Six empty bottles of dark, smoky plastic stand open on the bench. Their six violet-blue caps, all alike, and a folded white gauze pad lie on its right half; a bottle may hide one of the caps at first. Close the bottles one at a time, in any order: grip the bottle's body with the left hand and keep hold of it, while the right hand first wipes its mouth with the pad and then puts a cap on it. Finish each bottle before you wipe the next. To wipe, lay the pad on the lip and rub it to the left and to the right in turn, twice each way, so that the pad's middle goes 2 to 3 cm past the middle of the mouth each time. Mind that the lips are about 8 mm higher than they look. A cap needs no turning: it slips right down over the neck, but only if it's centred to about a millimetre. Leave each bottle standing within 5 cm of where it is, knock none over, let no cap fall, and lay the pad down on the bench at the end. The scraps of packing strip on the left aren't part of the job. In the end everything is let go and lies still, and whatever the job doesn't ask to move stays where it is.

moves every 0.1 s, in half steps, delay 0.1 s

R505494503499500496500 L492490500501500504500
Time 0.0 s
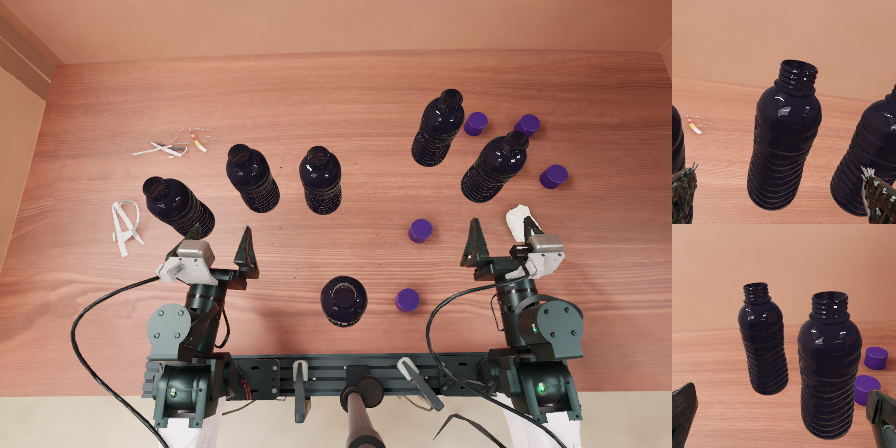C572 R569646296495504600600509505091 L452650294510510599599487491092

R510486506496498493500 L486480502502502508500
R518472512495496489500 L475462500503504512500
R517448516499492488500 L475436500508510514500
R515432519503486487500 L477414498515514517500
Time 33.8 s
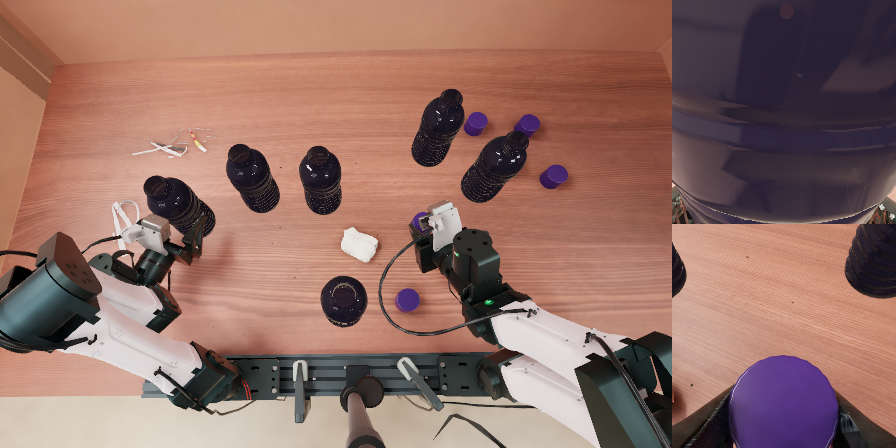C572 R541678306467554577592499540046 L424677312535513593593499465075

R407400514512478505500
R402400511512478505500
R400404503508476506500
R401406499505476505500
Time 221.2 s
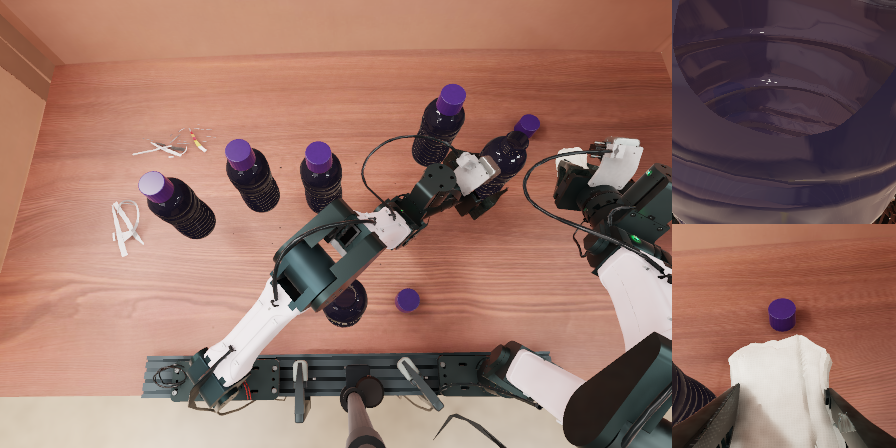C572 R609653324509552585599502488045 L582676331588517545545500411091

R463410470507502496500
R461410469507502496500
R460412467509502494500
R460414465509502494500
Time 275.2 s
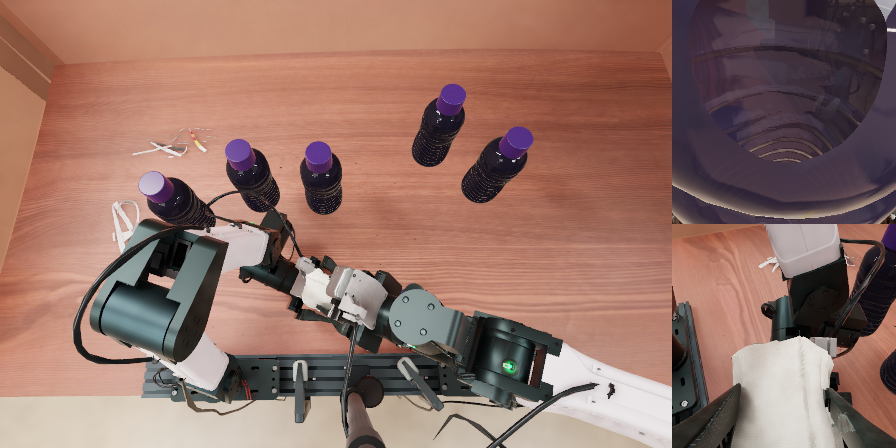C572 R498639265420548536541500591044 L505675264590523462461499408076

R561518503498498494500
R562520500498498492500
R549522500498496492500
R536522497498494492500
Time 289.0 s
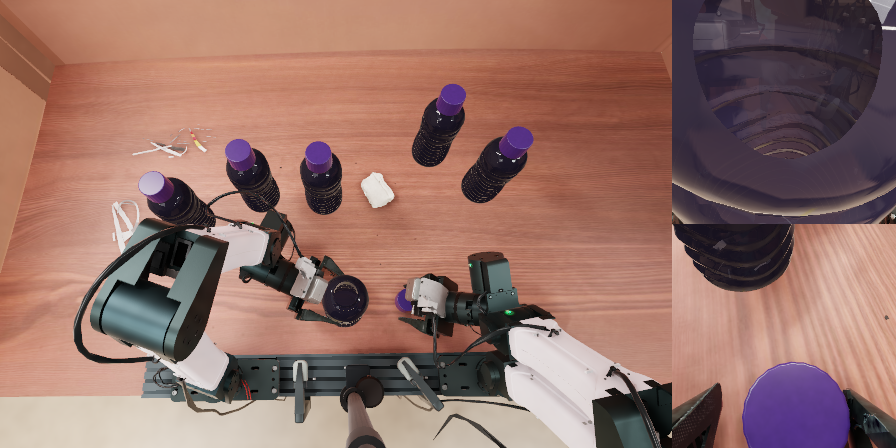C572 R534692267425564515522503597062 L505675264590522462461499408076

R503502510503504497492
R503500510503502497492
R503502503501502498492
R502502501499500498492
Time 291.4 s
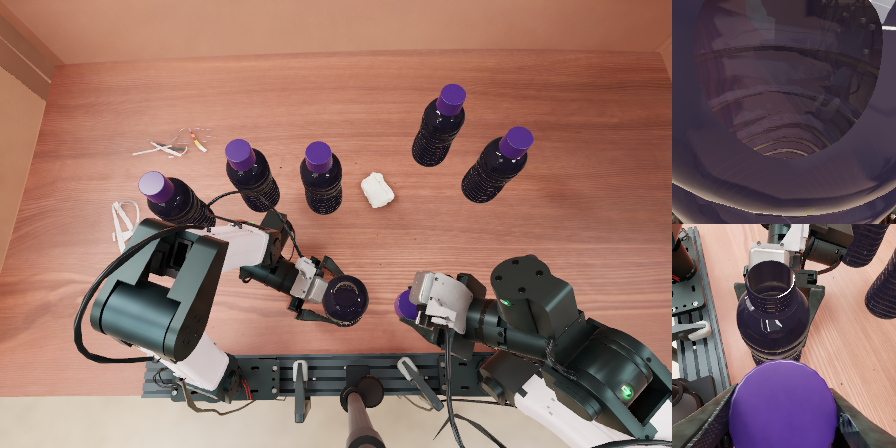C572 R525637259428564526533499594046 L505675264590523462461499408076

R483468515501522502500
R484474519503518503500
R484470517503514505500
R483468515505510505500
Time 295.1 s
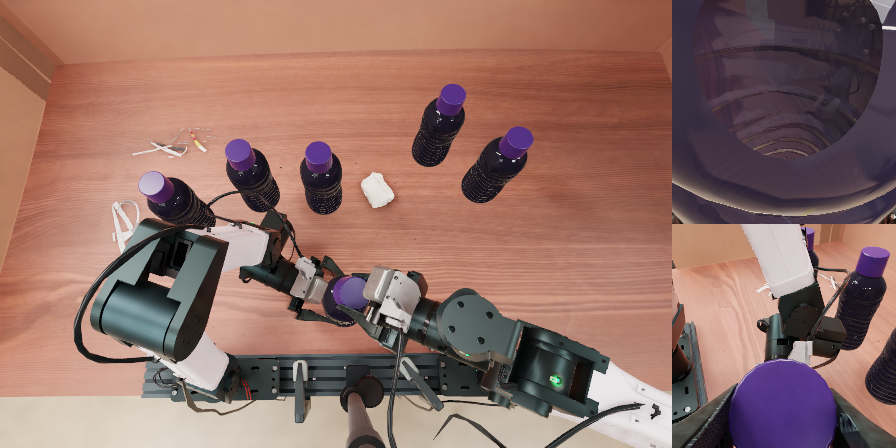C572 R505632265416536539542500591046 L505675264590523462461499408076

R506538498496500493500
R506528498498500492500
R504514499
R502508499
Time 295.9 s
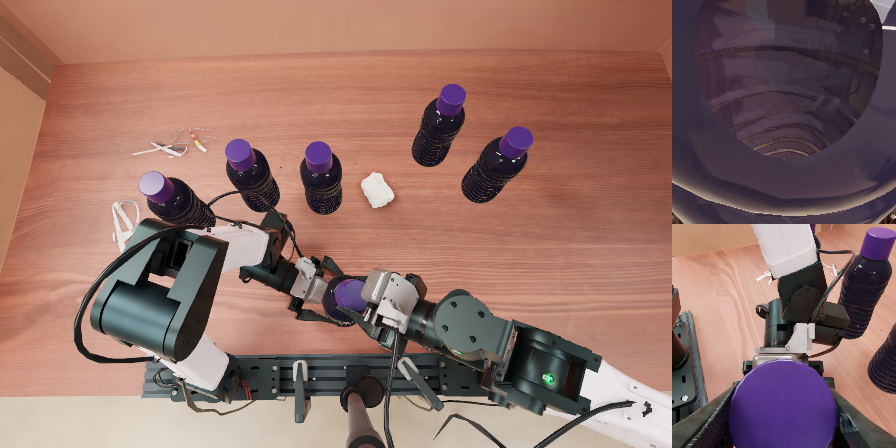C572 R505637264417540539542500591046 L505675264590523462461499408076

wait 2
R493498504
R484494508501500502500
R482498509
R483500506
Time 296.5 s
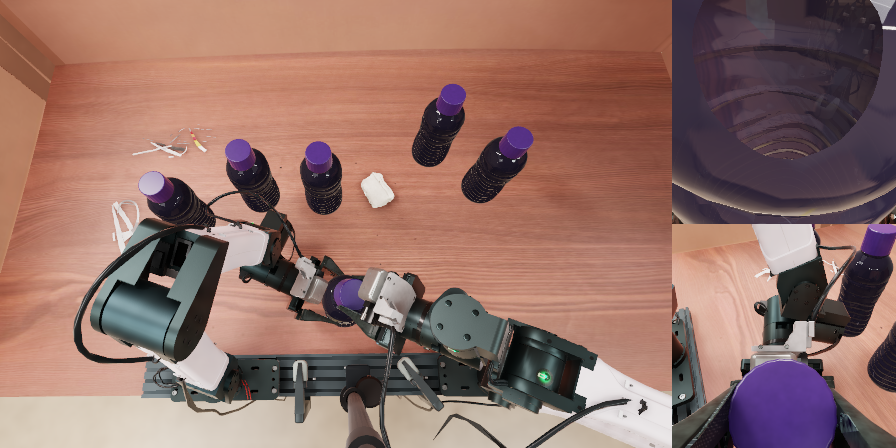C572 R504638265417541539542499591046 L505675264590523462461499408076

R487490505501500502500
R489482505
R489486505496500493500
R489488505492500486500
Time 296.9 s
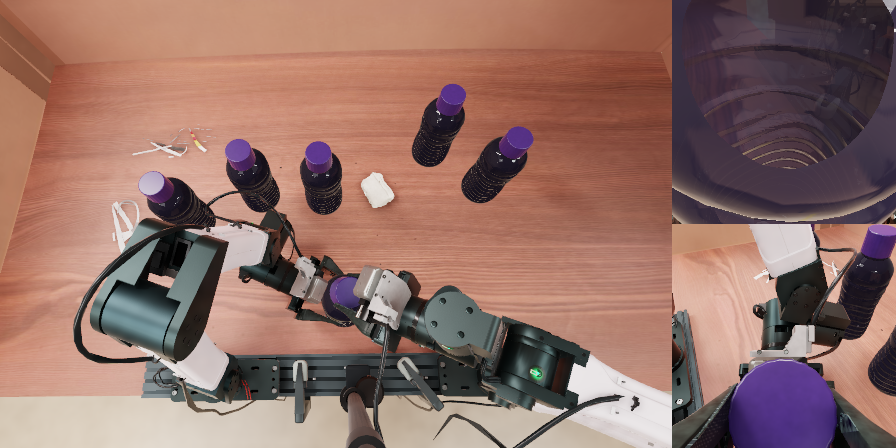C572 R503638266418542539542499591046 L505675264590523462462499408076

R488492503491500482500
R490492503491500482500
R492496502491500482500
R494500502491500482500
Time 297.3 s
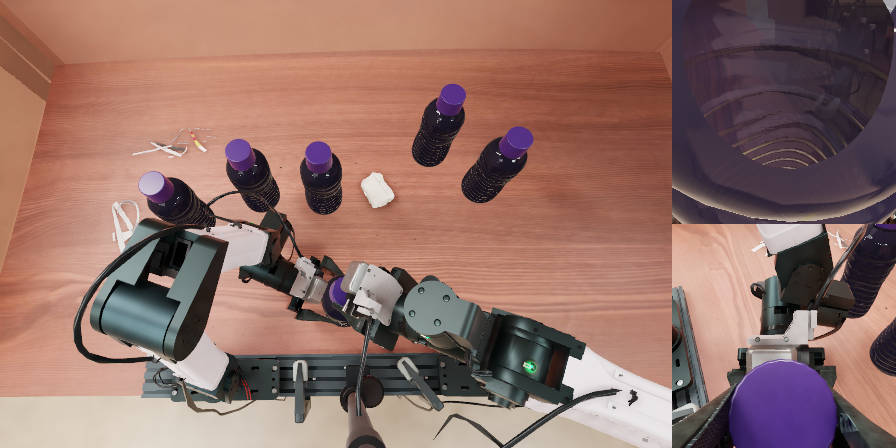C572 R502640266424555536542499591046 L505675264590523462461499408076

R496506501493500487500
R496504501497500495500
R496500501498500499500
R498504501497500497500
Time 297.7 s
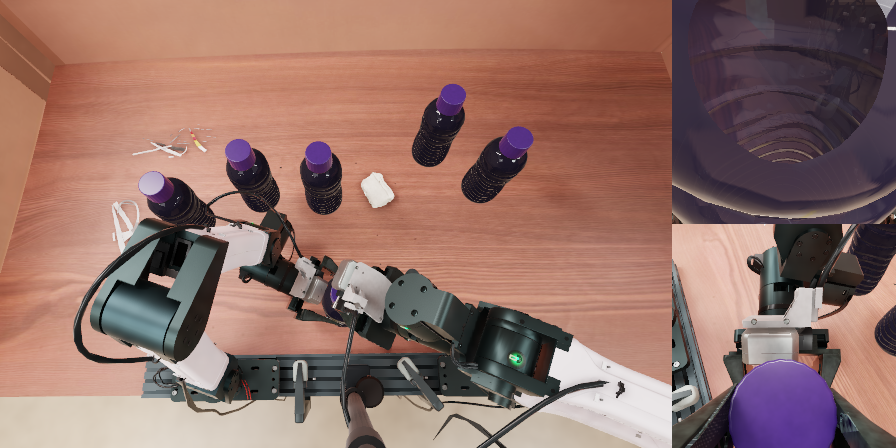C572 R503644266430563533542499591046 L505675264590523462461499408076

R498508501
R500510500497500497500
R500514500
R500512500
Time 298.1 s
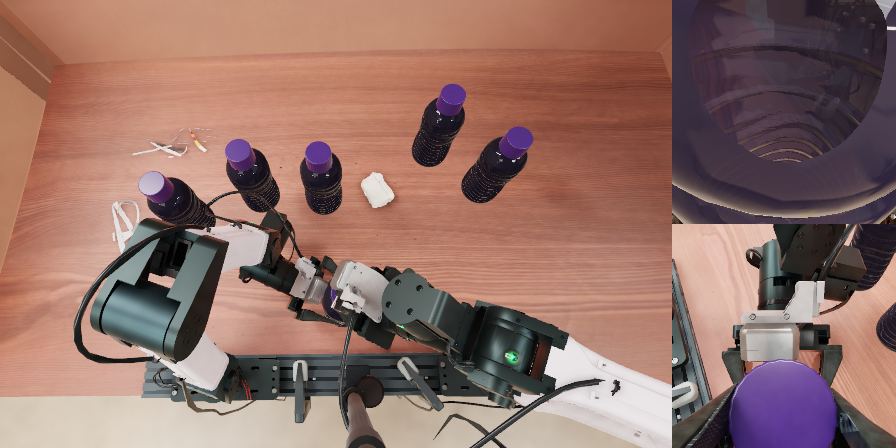C572 R503645266431565533542499591046 L505675264590523462461499408076

R500512500
R500510500
R500510500
R502510499
R502512499
R502510499
R502510499
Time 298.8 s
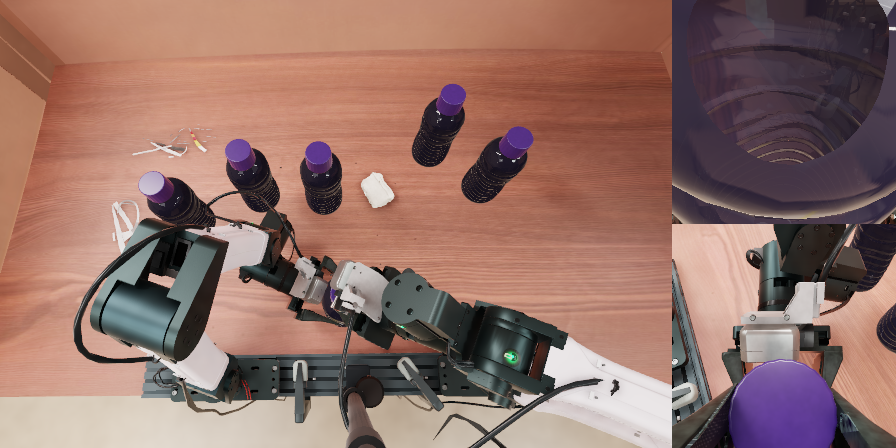C572 R502645266431564533542499591046 L505675264590523462461500408076

R502508499
R502508499
R502506499
R502504499
R501504498
R502504499
R504504499
R502504499
R501504498
R502504499
R502504499
R502504499
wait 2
R502500499499500498540
R502496499499500498540
R491476504503500505526
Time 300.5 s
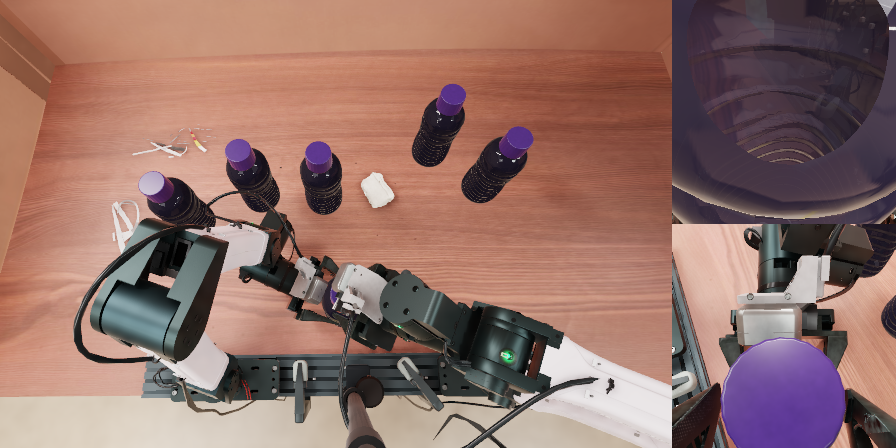C572 R504652264436571530542500591085 L505675264590523462461500408076

R485454506508500514507
R486454508508500514500
R486454508506500515500
R486454508506500515500
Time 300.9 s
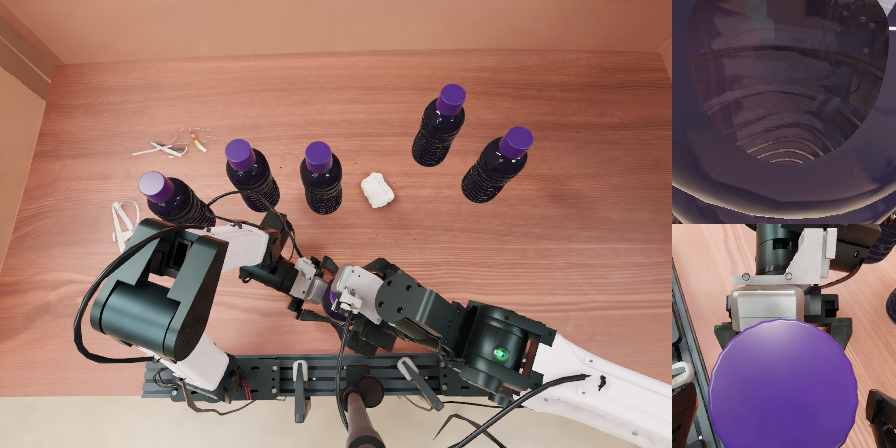C572 R504652264436571530542500591091 L505675264590523462461500408076

R485454506505500513500
R487458505505500511500
R489464505504500509500
R493476504504500507500
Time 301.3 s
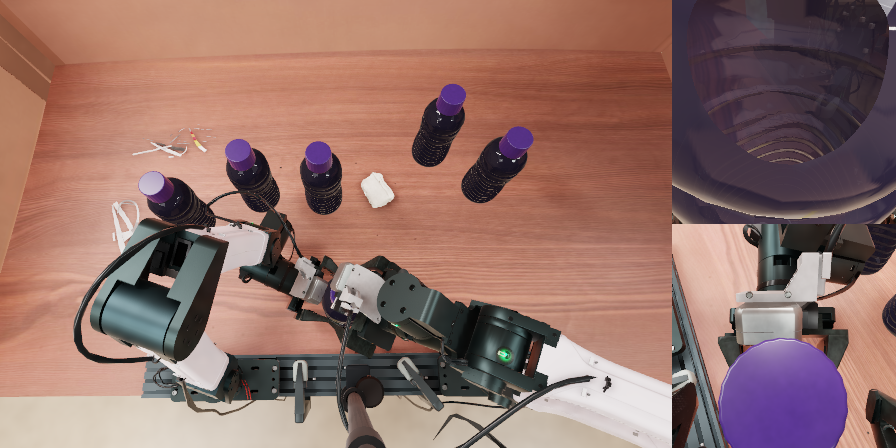C572 R503648265433567531542500591091 L505675264590523462461500408076

R497488503
R498494501
hold
hold
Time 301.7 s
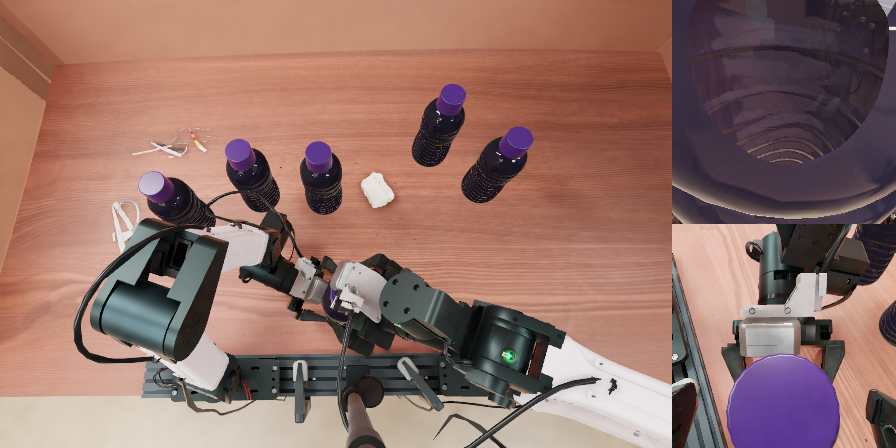C572 R503646265432566532542500591091 L505675264590523462461500408076

hold
R520486491 L501498502501500502516
R541472481 L501496502501500502516
R557458475 L499492504500498500510
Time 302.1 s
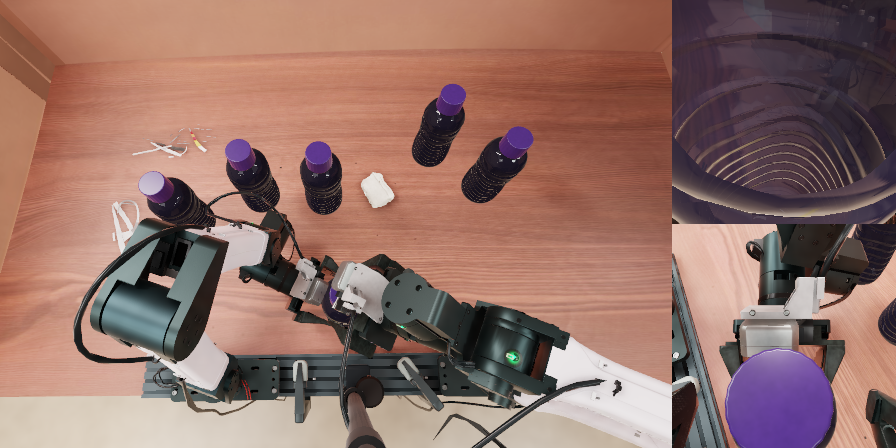C572 R505646264432566532542500591091 L504677263588527461460499408086

R559450472 L503476510497492490500
R561454472 L499476513500490492500
R539472482 L501476510500492492500
R529478486 L497472511500490492500
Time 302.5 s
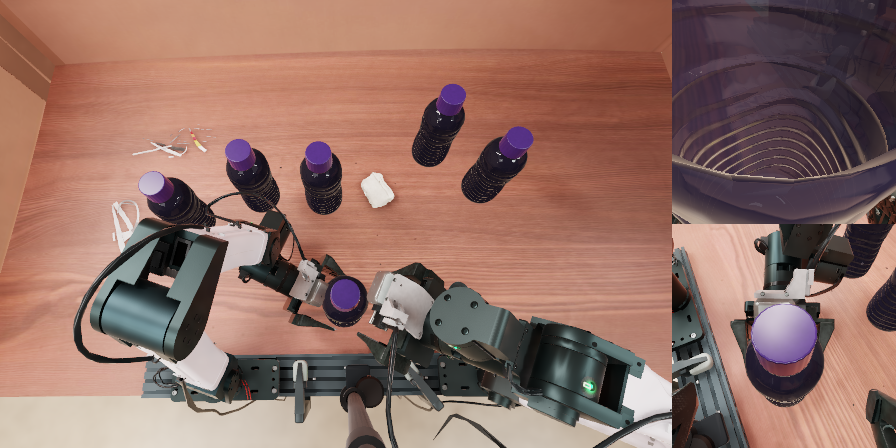C572 R515637260431565532542500591091 L503679263587531461460497409091

R531482486 L495468512502488491500
R537484484 L490464511502486491500
R539478482 L490460509502484491500
R526486487 L488454511501482489500
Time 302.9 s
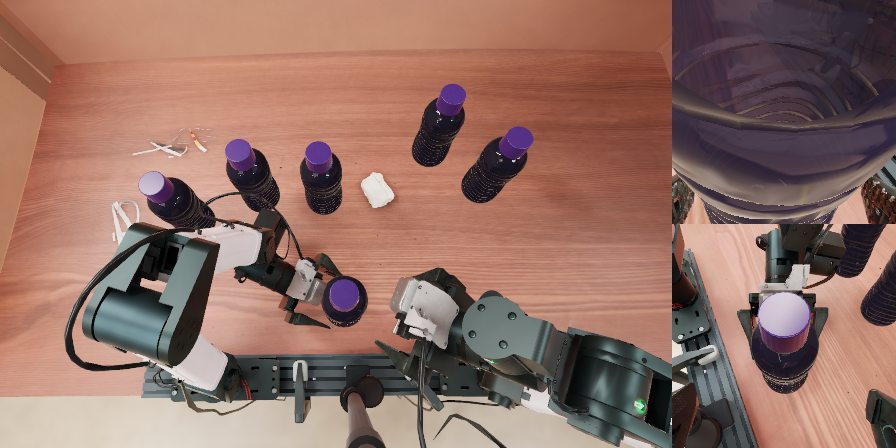C572 R521632257431565532542500591091 L501680264586536463462497408091

R511496495 L488452511501480489500
R504508499 L486452510501480489500
R503512497497500495500 L484450508499478490500
R501510498 L483450506500478492500
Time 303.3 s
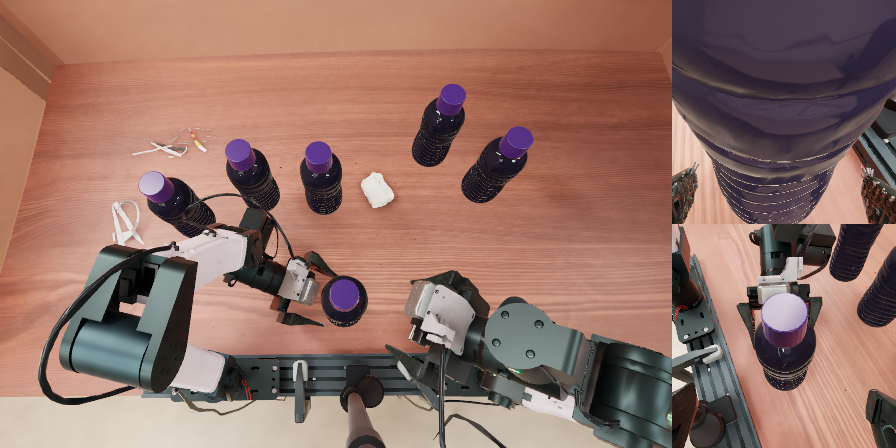C572 R523629256430563533542500591091 L496678265586542471469498405091

R502510499 L481448507502478491500
R500508500 L482448503502478491500
R500508500 L484450502504478491500
R500506500 L490454501503480489500
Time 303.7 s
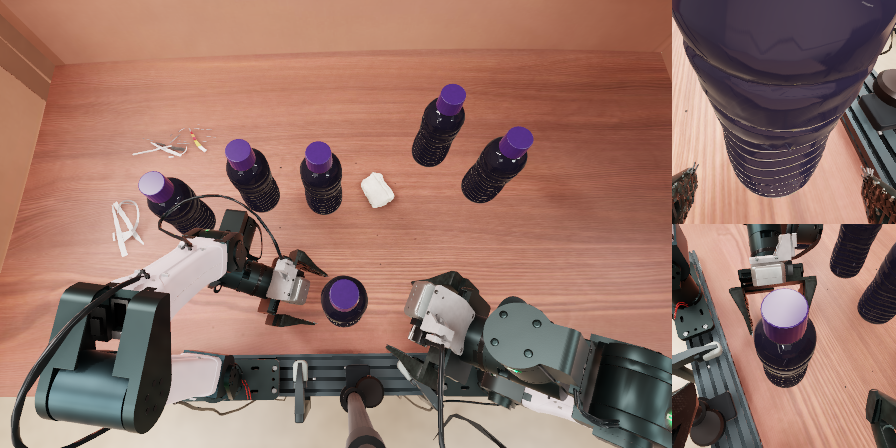C572 R523630256431564532542500591091 L491675266585548480478498402091

R500504500 L492460502500486485500
L495464503500490484500
L496466507503494481500
L497466513507494480500
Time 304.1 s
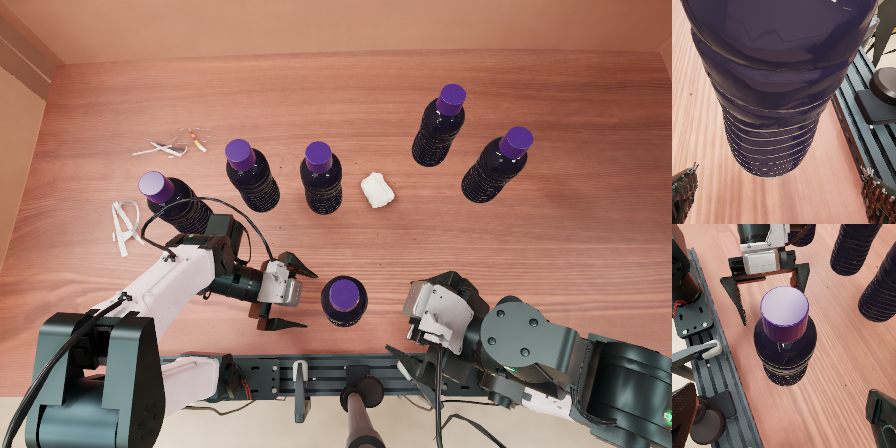C572 R523631256431565532542500591091 L488674264585550481483493402091

L499466519511496479500
L504464524513494478500
L508464525515494478500
L512462524513494478500
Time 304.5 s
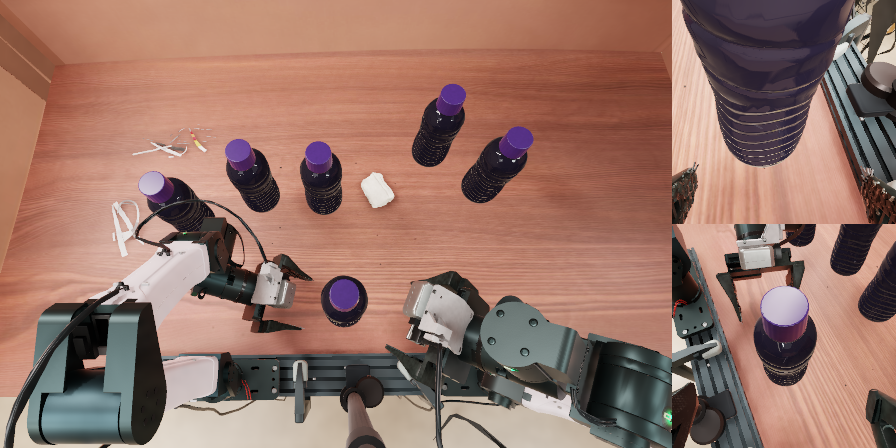C572 R523631256431565532542500591091 L486674264585550481482493402091

L514462523509492479500
L514462523509492479500
L514462523507492480500
L516464521507492480500
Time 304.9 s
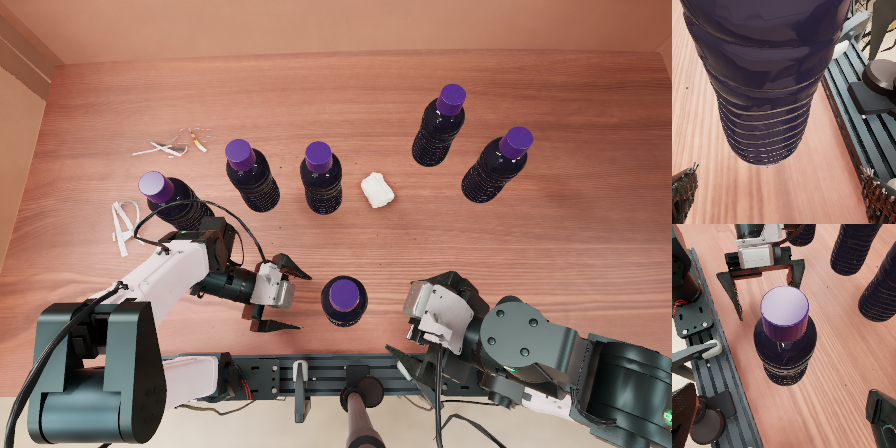C572 R523631256431565532542500591091 L485674265585550481481495402091

L515468517505492480500
L514474513504494482500
L511478510505494486500
L508484506504496491500
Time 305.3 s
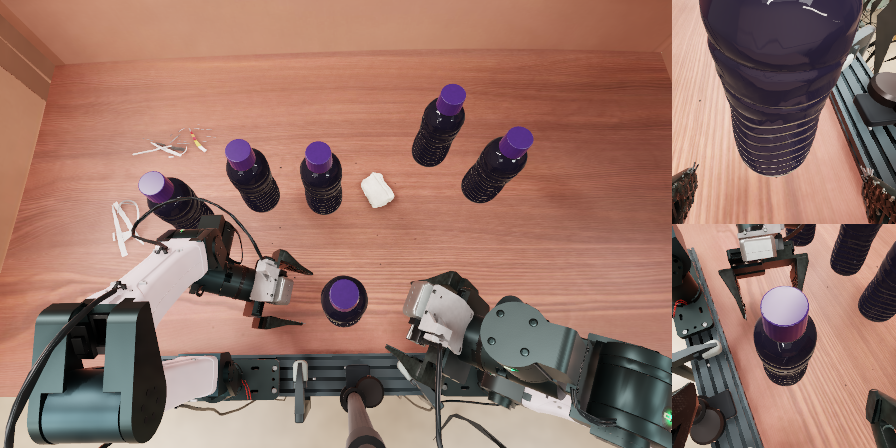C572 R523631256431565532542500591091 L487671266588544484483498401091

L505490503
hold
hold
hold
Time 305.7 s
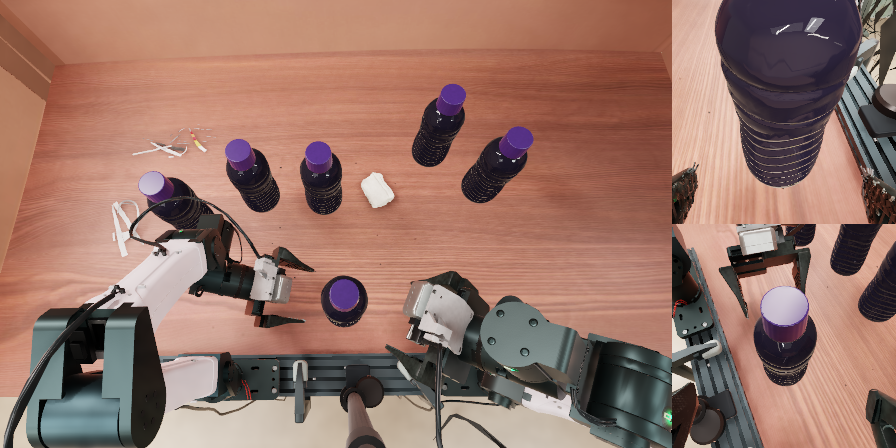C572 R523631256431565532542500591091 L487669267590542486484500401091

hold
L499504498
L499504498
L499504496
L499502496
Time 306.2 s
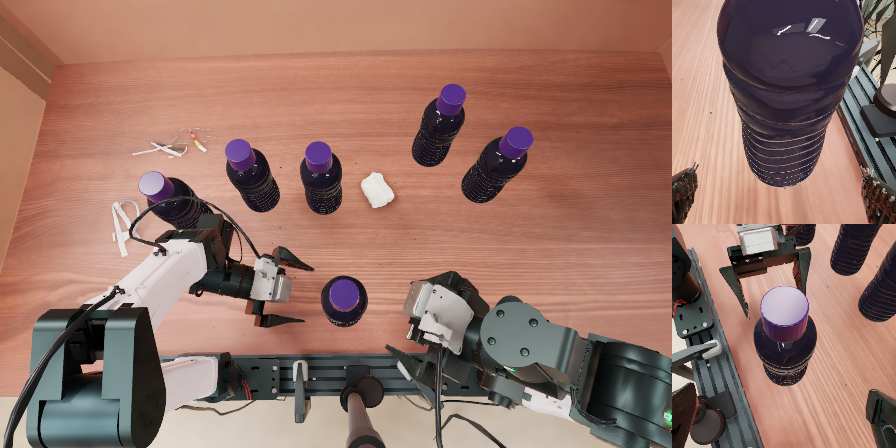C572 R523631256431565532542500591091 L487669267589542486484500401091

L499502496
L499504496
L499504496
L499502496
L499502496
L499502496
L499502496
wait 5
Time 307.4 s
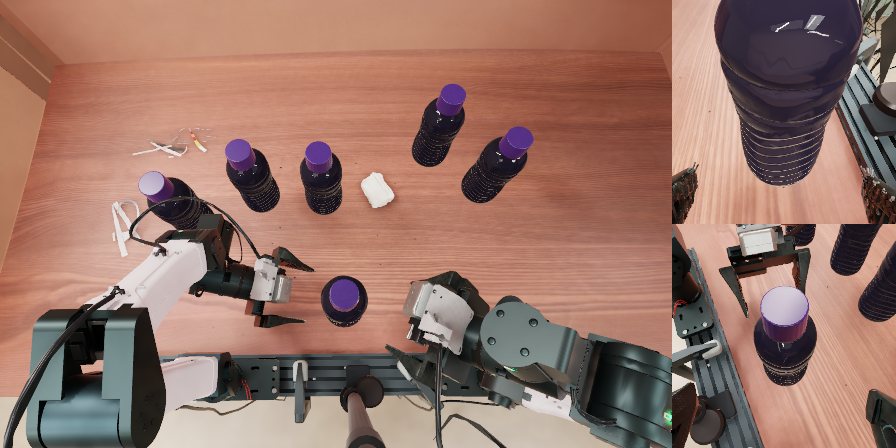C572 R523631256431565532542500591091 L487669267589543486484500401091

done
